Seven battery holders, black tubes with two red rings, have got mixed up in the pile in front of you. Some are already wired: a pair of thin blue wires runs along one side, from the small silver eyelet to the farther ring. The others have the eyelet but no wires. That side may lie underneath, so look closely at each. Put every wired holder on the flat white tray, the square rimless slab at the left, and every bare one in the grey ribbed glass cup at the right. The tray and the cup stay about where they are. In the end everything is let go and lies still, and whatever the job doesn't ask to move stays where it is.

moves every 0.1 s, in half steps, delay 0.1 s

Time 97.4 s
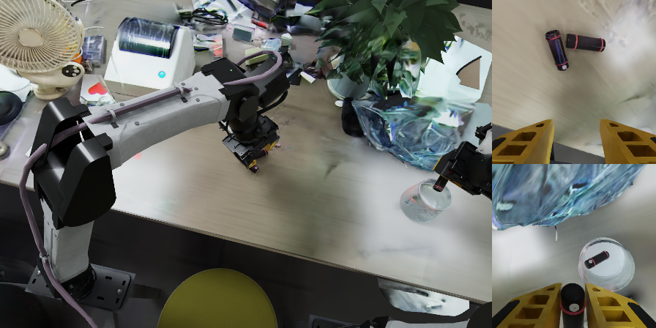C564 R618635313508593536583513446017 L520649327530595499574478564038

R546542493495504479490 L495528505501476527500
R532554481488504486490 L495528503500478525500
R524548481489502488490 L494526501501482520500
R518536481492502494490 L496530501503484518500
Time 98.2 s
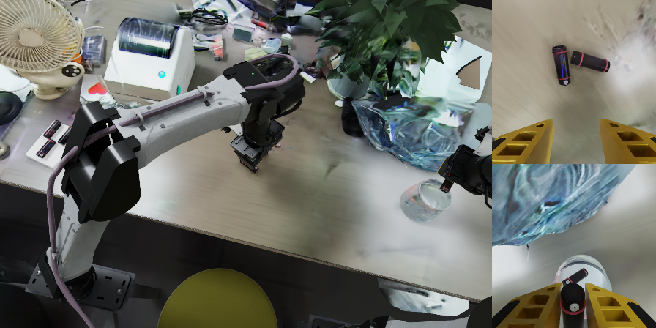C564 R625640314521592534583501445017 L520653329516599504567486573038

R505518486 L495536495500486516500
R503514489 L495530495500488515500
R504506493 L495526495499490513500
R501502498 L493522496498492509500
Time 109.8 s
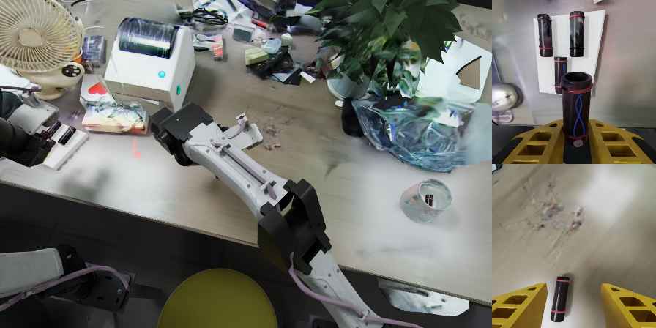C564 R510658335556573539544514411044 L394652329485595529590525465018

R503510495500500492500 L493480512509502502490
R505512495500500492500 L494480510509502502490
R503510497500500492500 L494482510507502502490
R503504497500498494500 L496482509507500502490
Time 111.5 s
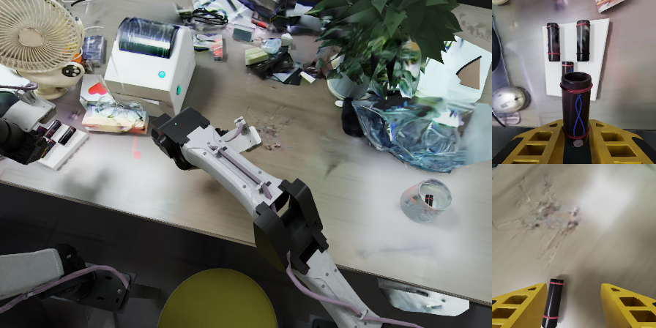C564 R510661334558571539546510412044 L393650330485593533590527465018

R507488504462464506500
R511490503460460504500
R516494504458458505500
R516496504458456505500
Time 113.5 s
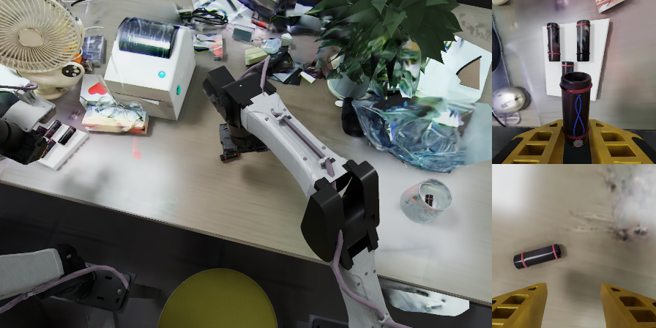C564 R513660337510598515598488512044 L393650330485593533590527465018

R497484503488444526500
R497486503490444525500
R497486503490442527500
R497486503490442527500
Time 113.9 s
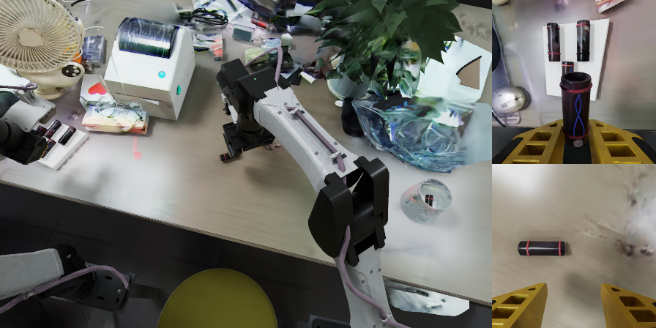C564 R514660338499599510593497538044 L393650330485593533590527465018

R497486503493442529500
R495486505495444530500
R493484506496444532500
R493486506498444533500
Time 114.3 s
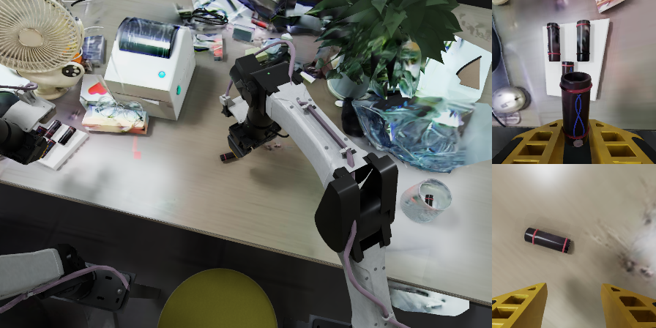C564 R514659339488599505579507560044 L393650330485593533590527465018

R493486506500444533500
R491488506501444535500
R491490506503444534500
R492490508503444536500
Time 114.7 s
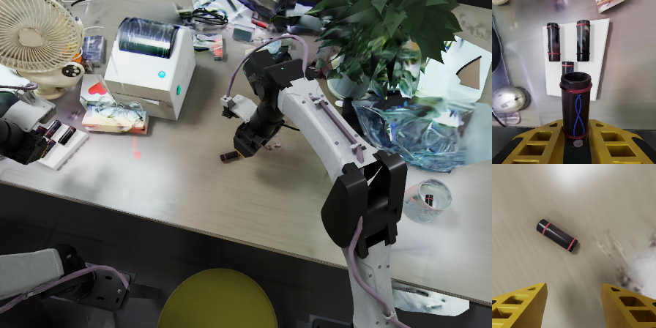C564 R515658340476597501560514579044 L393650330485593533590527465018

R492498508503444536500
R492504508505446536500
R491512506503446536500
R493512504504448538500
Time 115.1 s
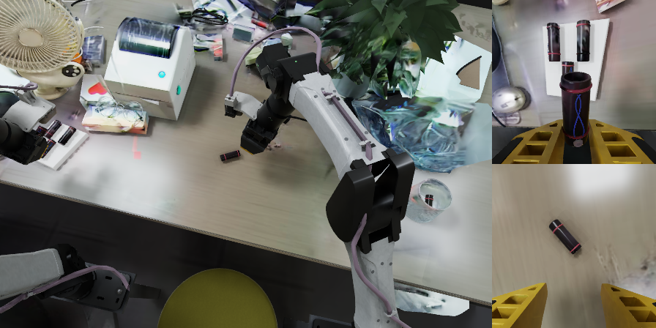C564 R515655341464593497535517592044 L393650330485593533590527465018

R492510508508448539500
R492508508510450541500
R492506508510450541500
R491506506511452543500
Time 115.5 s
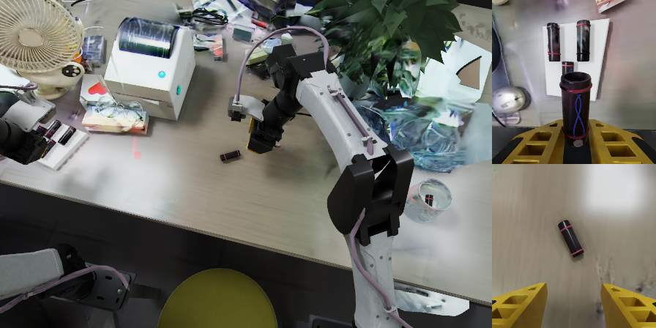C564 R515656342455589492513515598044 L393650330485593533590527465018

R492506510513452544500
R494506510516454546500
R494504510518456545500
R492508510515464542500
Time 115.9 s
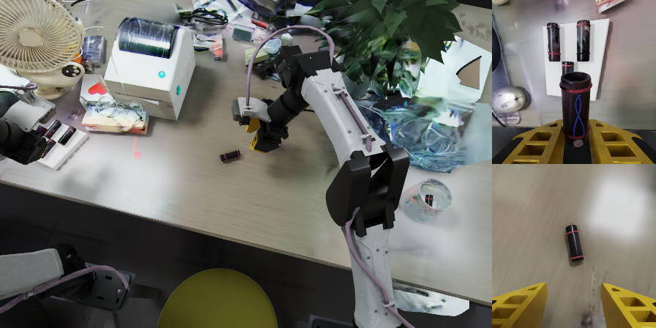C564 R516656342444582485485507599044 L393650330485593533590527465018

R491512513511472536500
R491518513508478533500
R492518510505484530500
R496514507502490524500
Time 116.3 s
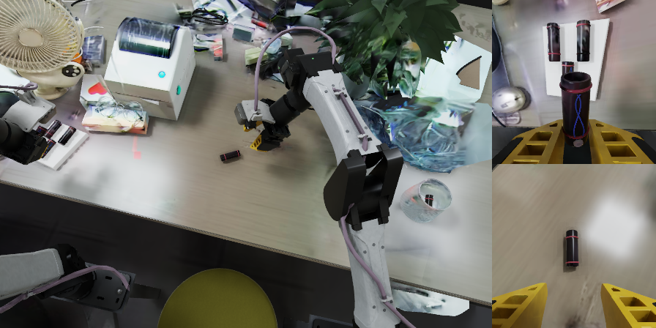C564 R515658344438576482469497595044 L393650330485593533590527465018

R498508507499496519500
R498506507496498516500
R500508506493500514500
R500510506493502514500
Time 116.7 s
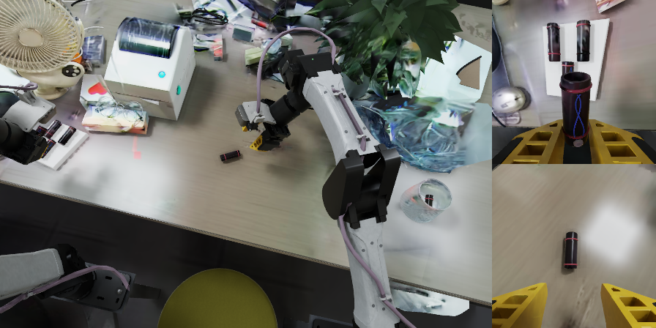C564 R514658344436575481465494594044 L393650330485593533590527465018

R500512506493502514500
R501508504495504512500
R499504502496502509500
R497498497495502505500
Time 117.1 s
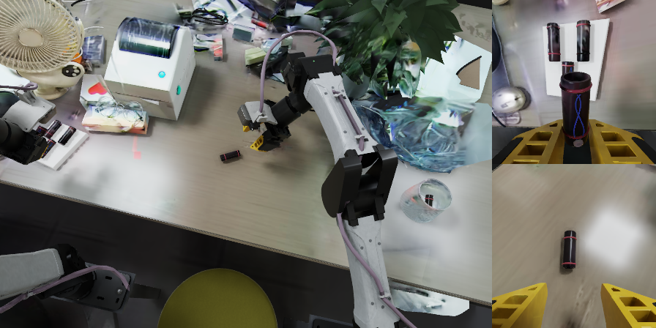C564 R515659345433572480466495594044 L393650330485593533590527465018

R495496497
hold
hold
hold
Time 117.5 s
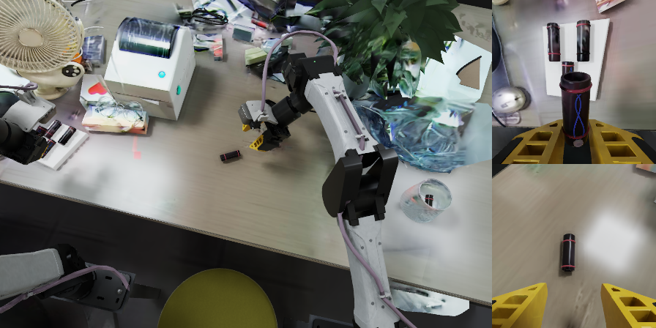C564 R514659345431570480467494594044 L393650330485593533590527465018

hold
R485516491 L500514500493500498490
R469532485497500497500 L500526500488500495490
R465530478495502495500 L500544502479500491490
R455506476499500494500 L500556500475500490490
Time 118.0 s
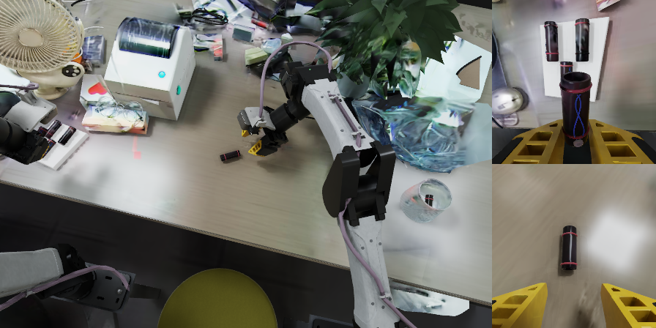C564 R514665344431570479468497595044 L393651330486594531590526464018

R462486481 L502560500474500488490
R477474491 L503556497475500490490
R492468500505500497500 L502540500482500492490
R497474503505500497500 L502532500486500493490
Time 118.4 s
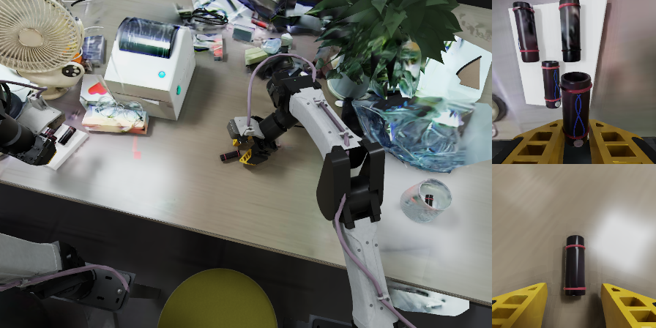C564 R509671341432570475467501594044 L393660331491598519591515461018

R497480505508500498500 L501528498488500495490
R495482505508500498500 L503524497491500496490
R497488503 L503522497491500496490
R498492500503500497500 L503522497493500498490
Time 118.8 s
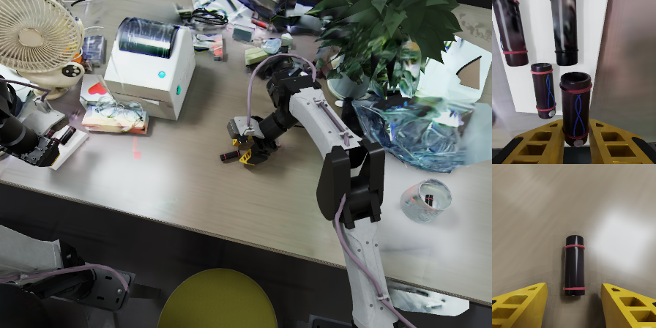C564 R509672341432570476467501595044 L392665331494599513591511461018

R498498499 L503524497493500496490
R498502499501500496500 L503524497493500496490
R500508498 L503528497491500496490
R500508498 L503524497493500498490
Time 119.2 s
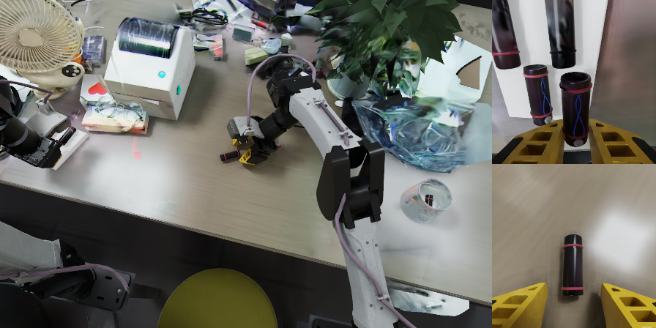C564 R509672341432570476468501595044 L393667331495599510591509460018

R499508496 L502516500
R499508496 L503510497
R499506496 L503510497
R499504496 L503510497
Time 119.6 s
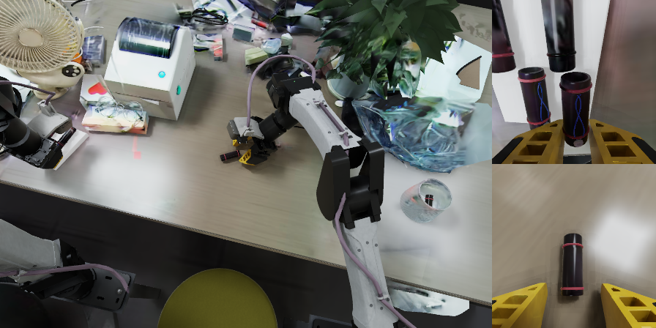C564 R509672341432570476468501595044 L392668331495599510591508460018

R499502496 L503510497
R499502496 L501508498
L501504498
R498496499
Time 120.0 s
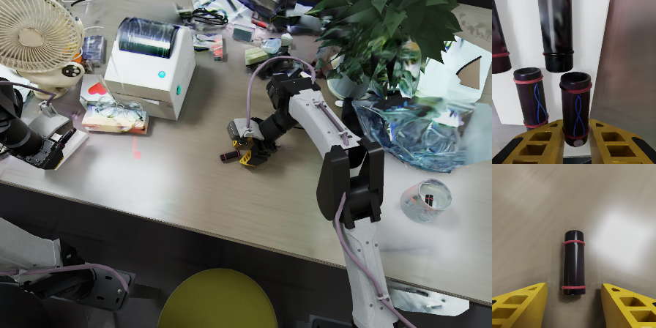C564 R509673341433570476468502595044 L393669331496600509592507460018

R496496499
R498496499
R498496499
R498496499
hold
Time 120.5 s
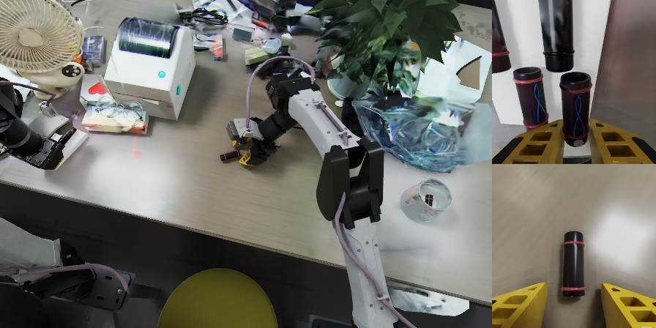C564 R509673341433570476468502595044 L392669330496600508592507461018

hold
hold
hold
hold
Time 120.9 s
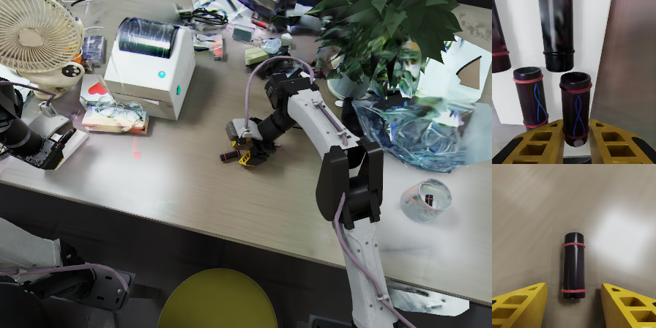C564 R508673341434571476468502595044 L392669330496600508592507461018

R502496501498500500465 L500502498500500498514
R500496502498500500465 L500502498500500498508
R499496504500500502483 L500500500
R498496507502500501493
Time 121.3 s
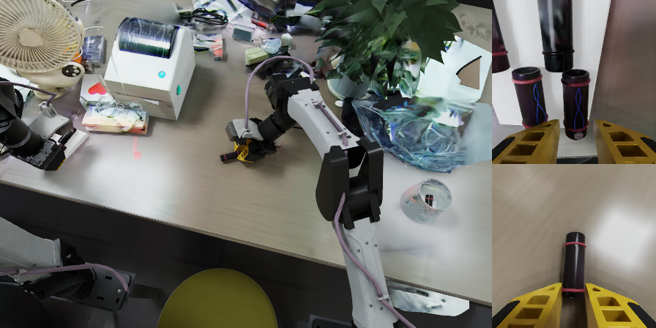C564 R509673340434571476467502595017 L392670330496600508592507461027

R497498505500500502493
R497498505500500502493
hold
R500494498499500502490 L501486504504500501500
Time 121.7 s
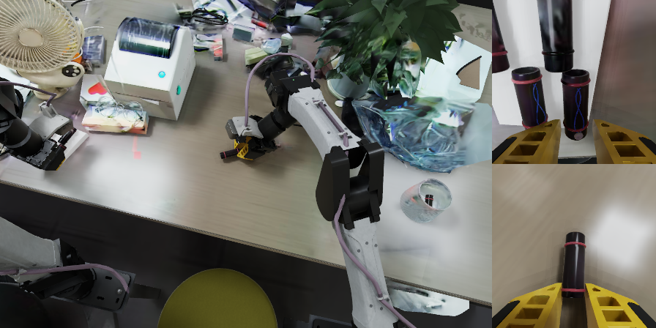C564 R508672342434572477467500595017 L392670330496600508592507461026

R498484500501500504490 L500472506509500504500
R497462503506500507490 L498454509514500507500
R497442505508500508490 L496436509521500509500
R495414505513500511490 L495420512526500512500
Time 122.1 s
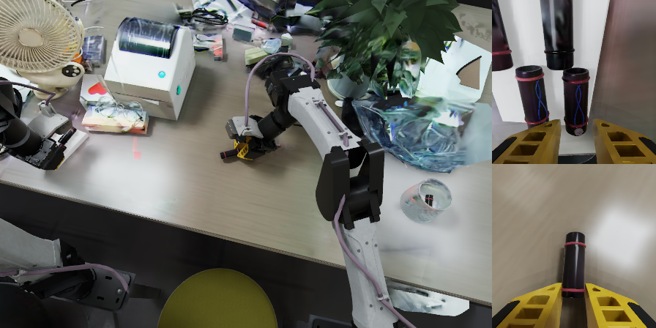C564 R508672341434572477467501595017 L392669330496600509592507461026

R494388510520500513490 L495414512528500513500
R493390512514514515490 L506414507523498502500
R494410508502528514490 L517414502518494491500
R499440496483540513490 L538424503517490479500
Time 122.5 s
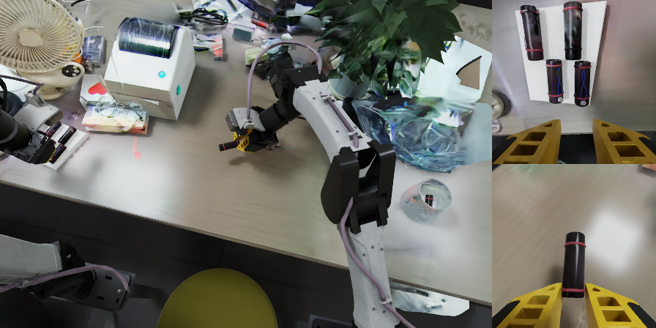C564 R507661343431570483470493595017 L393656330492598519591514462026

R503462489470546512490 L553434505521486470500
R505468488464548513490 L566448502522482464500
R505462488463548516490 L576458499521482460500
R505456488463548518490 L584466497518480456500
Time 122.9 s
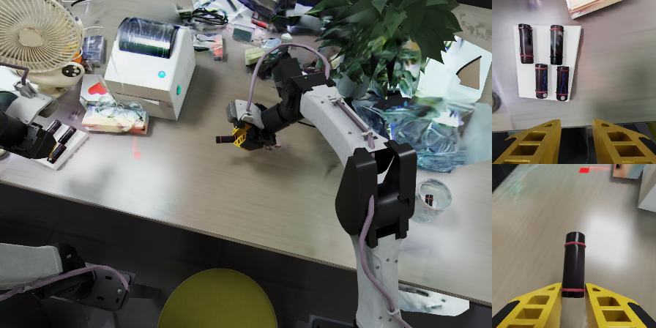C564 R506657343425566492490500599017 L400648330504597524595504469026

R505454488463548518490 L591476493515482453500
R507454488461546518490 L598486487510484450500
R510458489460546521490 L599488485508484449500
R512460489458544523490 L600488487508484449504
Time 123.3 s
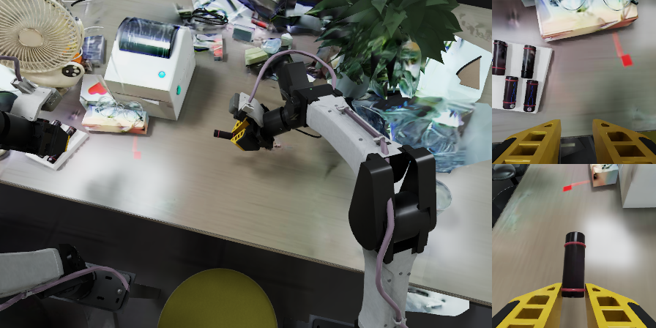C564 R505653342420560501511514598017 L411644329521592533596486477026

R513462486456544523490 L600486487508484449504
R514462488456542523490 L599484491506484449505
R515462488457540525490 L596484490503484448500
R515462488455538526490 L596484490501486446500
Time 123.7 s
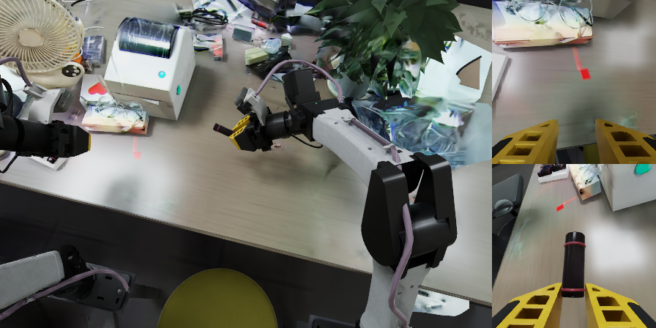C564 R504650341415552509528531591017 L425643329539584539592465483031

R515464486453538526490 L596484488498486445500
R515466486454536528490 L596484490498488445500
R515466486454536528490 L594484488496488445500
R514468484452534529490 L593484485492488444506
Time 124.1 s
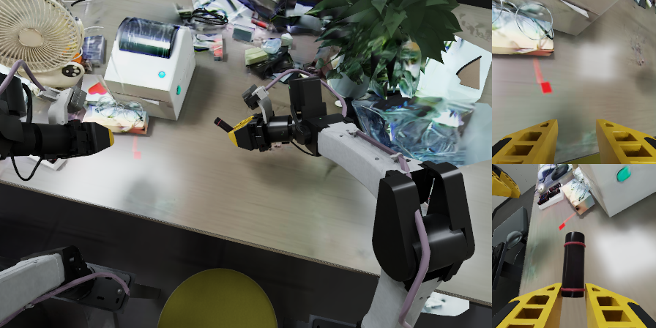C564 R504647341411544515537548579017 L437641330553573544584447486031

R514470484452532531490 L593486483488490443506
R514472484450530531490 L592488481486490444505
R514474482450528531490 L590490481484492444500
R514474482450526531490 L586492480479492443500
